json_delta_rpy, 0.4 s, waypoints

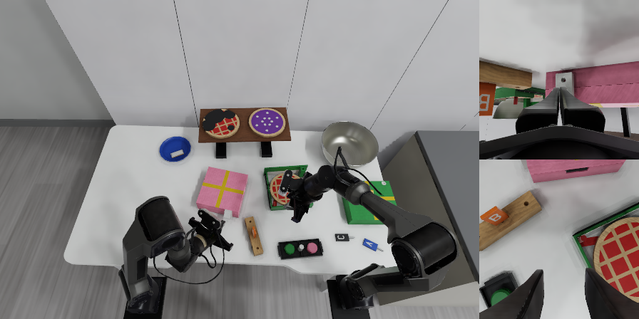R 243 -127 155, 15 39 -91, 93 -36 0, 32. L 208 91 55, 66 -46 -60, 57 82 0, 0. Camera -131 37 982, 54 -1 -84, -1 -100 0

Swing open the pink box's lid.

{"right": {"rotation": {"roll": 0.0, "pitch": 0.4, "yaw": 0.3}}, "left": {"position": {"x": -0.3, "y": 2.6, "z": -3.1}, "rotation": {"roll": 1.0, "pitch": 0.5, "yaw": 0.0}}}
